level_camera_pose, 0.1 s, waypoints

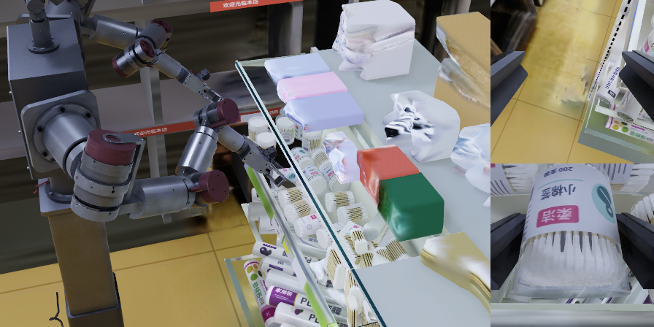R 125 1258 1572, 67 72 19, 28 -1 -96, 60. L -78 1171 1867, 58 71 40, 56 1 -83, 70. Camera 1283, 0 61 80, 100 0 0
R531814643567572519528499404060 L481793717558571540556501417070

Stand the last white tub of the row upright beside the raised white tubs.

R529811643566573519529499404046 L481793717557571540556502417071
